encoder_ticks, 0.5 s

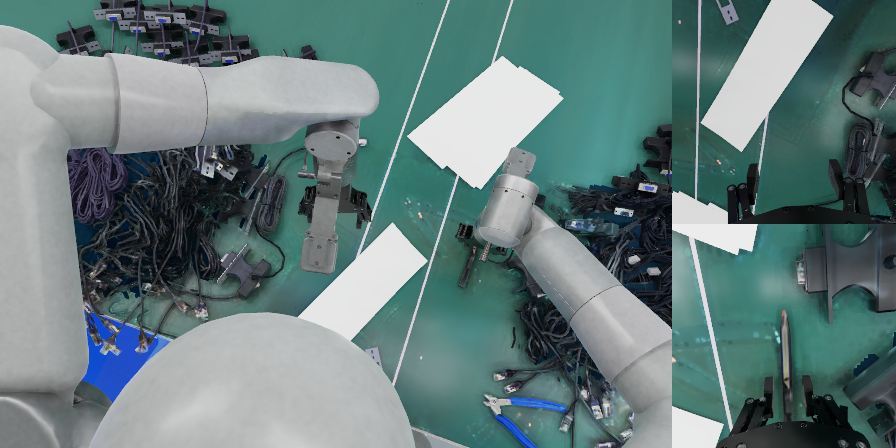R joints 62 31 -85 -75 135 35 -62, 488 -150 30, 17 -1 -98, -6 -100 0, 26. L joints -112 21 128 -89 -17 -24 -61, 398 85 190, -8 -3 -100, -20 98 -1, 67. Camera 73 -26 1044, 34 12 -93, 32 -95 0
2754,2396,1078,1200,3580,2445,1338,26,776,2283,3509,1037,1853,1777,1359,67

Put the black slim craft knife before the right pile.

2722,2384,1105,1222,3545,2456,1347,25,776,2283,3509,1037,1853,1777,1359,68
